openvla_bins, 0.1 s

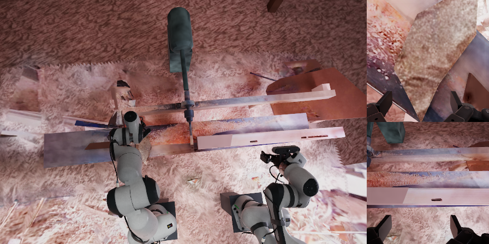R 469 160 1208, -9 -29 95, 100 -7 7, 90. L -316 82 1528, -9 33 94, -69 66 -29, 89. Camera 1585, 6 -19 -98

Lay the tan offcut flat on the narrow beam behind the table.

128 128 128 128 128 128 255 128 128 128 128 128 128 255
